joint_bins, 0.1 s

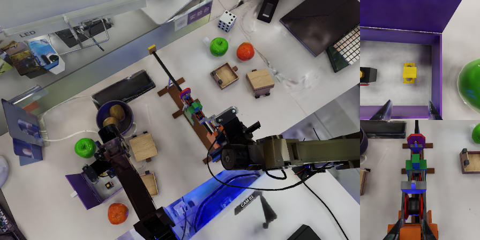R joints 56 101 117 -80 37 54, 312 -44 284, 66 -7 -75, -11 -99 -1, 16. L joints -7 137 126 -74 -34 -97, 491 333 70, 10 55 -83, 99 -2 10, 36. Camera 277 158 1062, 17 -16 -97, -63 -77 1

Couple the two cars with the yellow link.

128 128 128 128 128 128 0 128 128 127 129 127 129 107
